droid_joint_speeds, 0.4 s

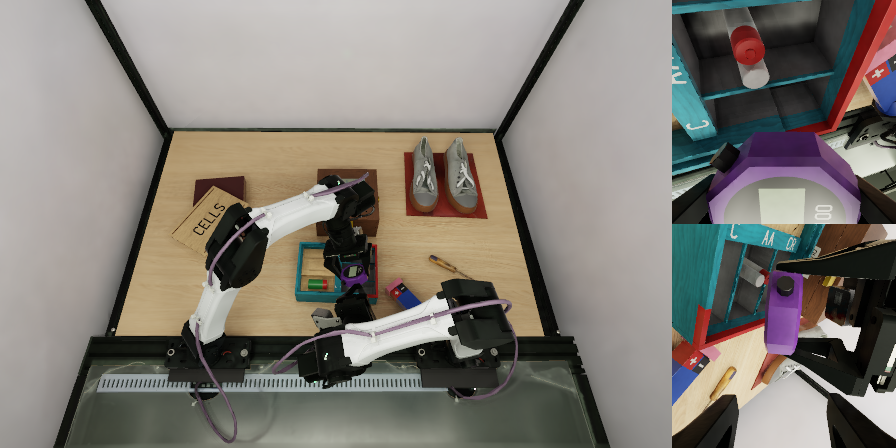R joints 100 100 70 -89 53 9, 94 -62 165, 84 -15 -52, 53 35 77, 47. L joints -50 123 102 -76 34 -45, 176 -53 112, -49 -28 -83, 1 -95 31, 66. Camera -179 -1 961, 50 -1 -86, 0 -100 1

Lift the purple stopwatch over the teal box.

[0.00, 0.00, 0.00, 0.00, 0.00, 0.00, 0.48, -0.06, -0.06, -0.06, 0.04, 0.03, -0.11, 0.73]
